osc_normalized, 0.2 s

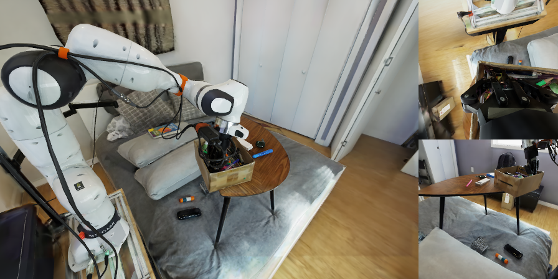R 434 -140 76, -34 -4 -94, 16 98 -10, 21. Camera 135 -536 575, 47 66 -58, 81 -58 0

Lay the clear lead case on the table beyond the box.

[0.002, -0.001, 0.002, 0.005, -0.002, 0.003, 0.99]
